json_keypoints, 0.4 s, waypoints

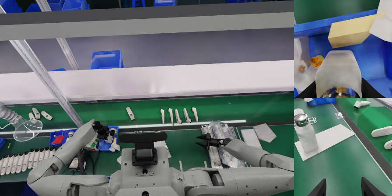R 354 -393 163, 33 87 -37, 94 -35 1, 41. L 452 314 93, -5 -24 -97, -97 23 -1, 48. Camera -88 -16 1400, 57 -1 -82, -5 -100 -2
{"right": {"points": [315.0, -497.4, 207.7, 325.7, -382.3, 163.1, 383.2, -403.9, 163.4]}, "left": {"points": [457.9, 341.9, 209.1, 419.0, 321.4, 92.4, 485.4, 305.9, 92.8]}}

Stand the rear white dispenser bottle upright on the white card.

{"right": {"points": [315.1, -497.3, 207.8, 325.7, -382.1, 163.2, 383.6, -403.9, 163.6]}, "left": {"points": [457.0, 340.2, 255.1, 423.5, 318.4, 138.5, 478.2, 305.5, 138.8]}}
